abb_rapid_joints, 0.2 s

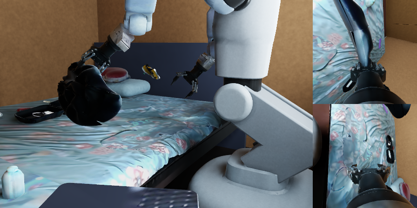R joints 55 58 -142 135 60 -20 51, 375 -167 172, 63 21 -75, 77 0 64, 101. L joints 94 27 -40 -127 94 -31 42, 504 370 312, 74 23 -64, 38 63 67, 50. Camera -311 1142 433, 52 -83 -21, -85 -53 0
T_ROB_R: MoveAbsJ [54.7,57.9,-141.6,134.9,60.2,-19.8,51.0], vmax, fine, tool0;
T_ROB_R: g_MoveTo 101.4;
T_ROB_L: MoveAbsJ [94.2,27.2,-39.6,-127.2,93.8,-30.5,42.2], vmax, fine, tool0;
T_ROB_L: g_MoveTo 50.0;

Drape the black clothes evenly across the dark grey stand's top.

T_ROB_R: g_MoveTo 102.0;
T_ROB_L: MoveAbsJ [89.4,26.1,-35.9,-127.4,82.8,-31.8,51.6], vmax, fine, tool0;
T_ROB_L: g_MoveTo 10.5;
